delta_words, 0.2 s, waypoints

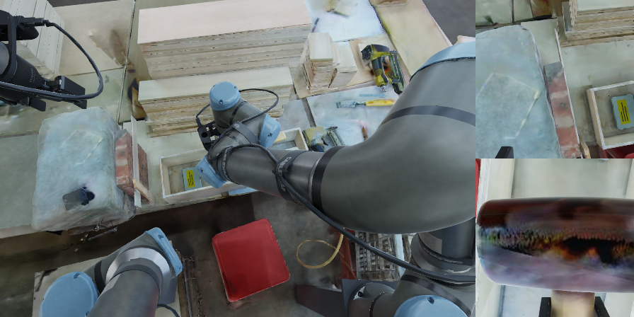R -42 792 397, 0 100 0, -38 0 93, 30. L -394 437 339, -1 96 26, 100 0 4, 87. Camera 938, -2 90 43, 100 3 0

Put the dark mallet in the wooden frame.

R left 10 down 4 near 5 ccw 2 close 30 L right 0 tipaway 0 open 1
